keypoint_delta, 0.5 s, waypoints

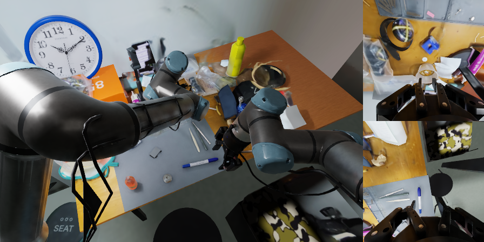R 114 678 296, -29 96 -6, 20 0 -98, 70. L -104 710 695, -26 83 50, -89 -1 -46, 35. Camera 769, -2 83 56, 100 2 0

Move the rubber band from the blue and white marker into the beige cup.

R500500500499500504501500495 L517418452452499475546499524
